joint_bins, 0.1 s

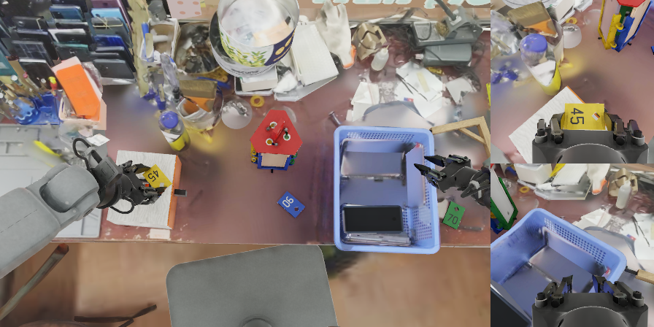R joints 14 -16 -81 106 67 -16 -19, 379 -456 130, 53 26 -80, 42 -91 -2, 33. L joints -51 -37 116 -107 -79 22 10, 446 173 152, 24 -42 -87, -86 -51 1, 61. Camera 177 11 1228, 24 -4 -97, -18 -98 0

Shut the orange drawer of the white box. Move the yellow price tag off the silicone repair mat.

128 127 128 125 128 130 127 92 129 126 127 128 128 127 128 56
